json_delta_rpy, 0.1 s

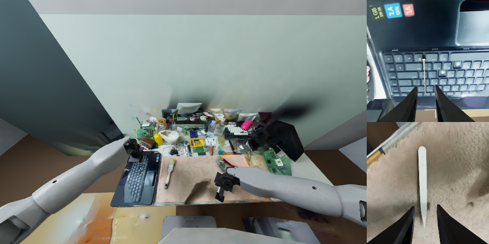R 325 -185 26, 0 0 -100, 51 86 0, 29. L 461 357 95, 0 0 -100, -100 4 0, 24. Base. Camera 157 59 801, 69 0 -72, 0 -100 0

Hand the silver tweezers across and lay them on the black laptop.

{"right": {"position": {"x": -0.3, "y": 0.2, "z": -1.5}}, "left": {"grip": 0.27}}
